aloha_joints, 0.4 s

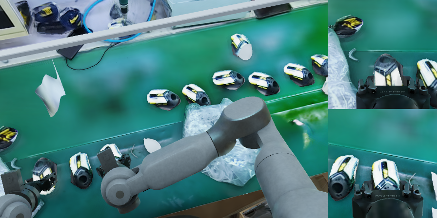R joints -12 82 -74 101 112 1 81, 364 112 28, 49 10 -87, 21 -98 0, 66. L joints 25 -5 62 -121 -99 8 -37, 366 341 35, 50 -1 -86, 0 -100 1, 65. Camera 84 3 1018, 39 -10 -91, -24 -97 0
[0.438, -0.086, 1.075, -2.105, -1.725, 0.144, -0.653, 0.64, -0.207, 1.430, -1.292, 1.768, 1.950, 0.025, 1.418, 0.64]

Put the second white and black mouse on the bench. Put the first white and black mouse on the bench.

[0.618, -0.117, 0.931, -2.059, -1.691, 0.129, -0.639, 0.88, -0.222, 1.434, -1.307, 1.742, 1.935, 0.031, 1.396, 0.88]
